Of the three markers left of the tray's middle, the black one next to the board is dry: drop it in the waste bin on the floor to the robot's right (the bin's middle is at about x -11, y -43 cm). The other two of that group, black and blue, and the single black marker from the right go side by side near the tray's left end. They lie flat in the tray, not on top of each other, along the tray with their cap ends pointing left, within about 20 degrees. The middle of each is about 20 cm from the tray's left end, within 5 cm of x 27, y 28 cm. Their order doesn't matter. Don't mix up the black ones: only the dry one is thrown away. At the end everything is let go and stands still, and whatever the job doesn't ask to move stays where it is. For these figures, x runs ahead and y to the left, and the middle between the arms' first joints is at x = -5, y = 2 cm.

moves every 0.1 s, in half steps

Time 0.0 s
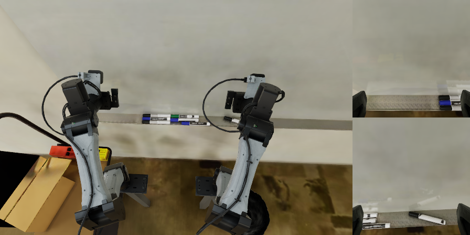C562 R563668360506552585600500493098 L432666366504551586600499495098

L510512499498506506460
L518524499495514512460
L530540496494522523460
L538546495492530531466
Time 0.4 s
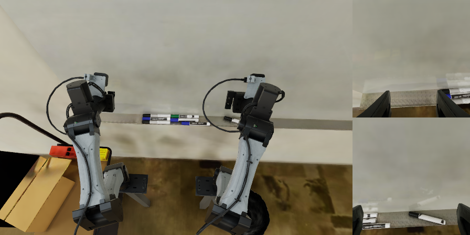C562 R563668360506552585600500493098 L436672366508556582599503488040

L542550493492534535477
L540546495495536538493
L540546495497536538500
L540544495497536538500
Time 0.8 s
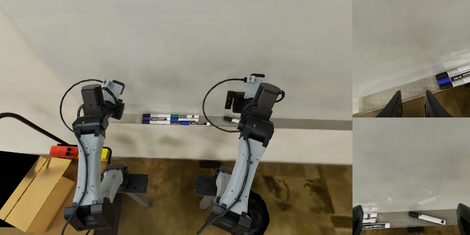C562 R563668360506552585600500493098 L444683365514564576593517468025

L540542495497536538500
L538542497499536538500
L536546499499536538500
L536550499497536538500
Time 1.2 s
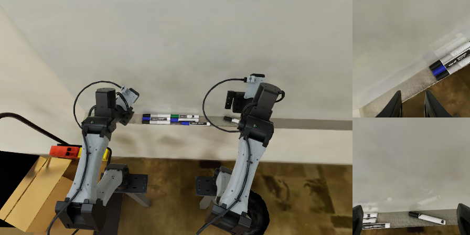C562 R563668360506552585600500493098 L452692363518570570580530449025

L538550499495536538500
L538550501495536538500
L536552501495534538500
L536552501495534536500
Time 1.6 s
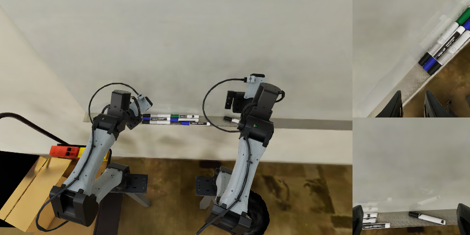C562 R563668360506552585600500493098 L459702361518577561562539432025

L536550501497534536500
L536550501497536536500
L536552499495536536500
L538552499495536536500
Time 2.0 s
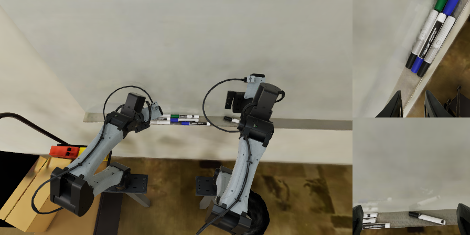C562 R563668360506552585600500493098 L465711360515583554542544421025

L538552501496536534500
L538554503496536534500
L529558510496532530500
L521556517496526526500
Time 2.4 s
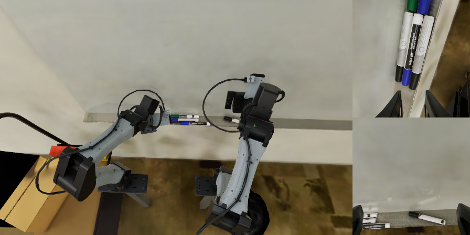C562 R563668360506552585600500493098 L472721360510588547519545413025

L515550515498522522500
L513540513499520518500
L509524509501514512500
L507518510501512508500
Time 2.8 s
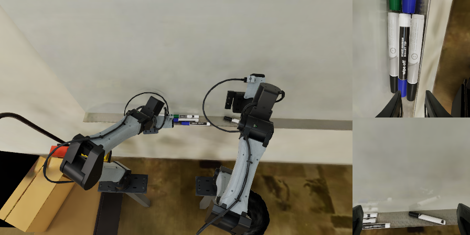C562 R563668360506552585600500493098 L473729362506590544506544410025

L507518512500510506500
L505520512500508506500
L503520510500508506500
L503518512500506504500
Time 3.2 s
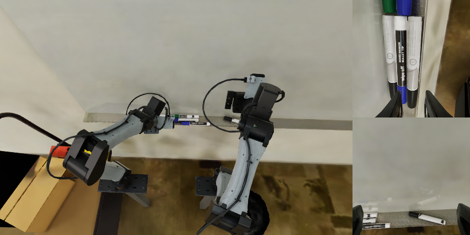C562 R563668360506552585600500493098 L474732363505590543502543410025

L503516512500506504500
L503516512500506504500
L503512510
L501508508
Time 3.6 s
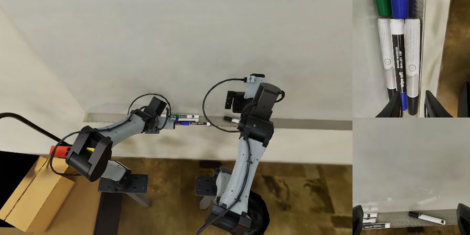C562 R563668360506552585600500493098 L475734364505590543499543410025

L500504506
L500502506
L500502506
L500502506
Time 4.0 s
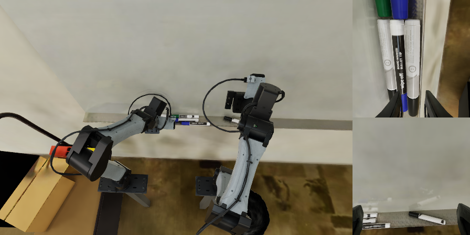C562 R563668360506552585600500493098 L475734364505590543498543410025

L498502504
hold
hold
hold
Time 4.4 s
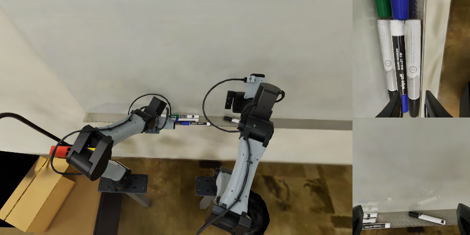C562 R563668360506552585600500493098 L475735364505590543498543410025

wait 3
L500508506
L503518512
L501516508
L500518504496502502500
